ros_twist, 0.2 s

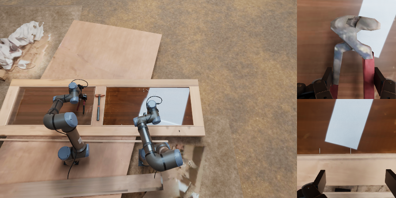R 337 -401 170, 0 0 -100, 0 -100 0, 87. L 582 329 60, 1 0 -100, 0 -100 0, 63. Camera -373 -358 1977, 45 -1 -89, 0 -100 1

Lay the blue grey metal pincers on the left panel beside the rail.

right_twist: {linear: {x: 0.000, y: 0.000, z: 0.000}, angular: {x: 0.00, y: 0.00, z: 0.00}}
right_gripper: {position: 0.087}
left_twist: {linear: {x: 0.000, y: 0.000, z: -0.037}, angular: {x: 0.00, y: 0.00, z: 0.00}}
left_gripper: {position: 0.023}
